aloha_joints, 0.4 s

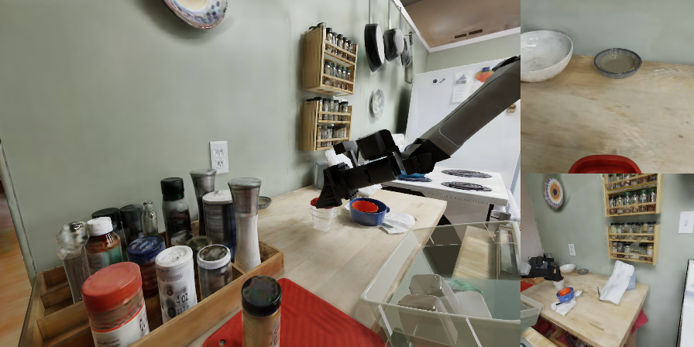R joints 27 99 50 25 17 7, 432 174 84, 90 14 -41, 16 -99 1, 72. Camera 130 688 289, 74 -64 -20, -66 -75 -1
[0.475, 1.736, 0.864, 0.431, 0.291, 0.125, 0.98]

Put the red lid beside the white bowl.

[0.475, 1.736, 0.868, 0.435, 0.290, 0.121, 0.89]
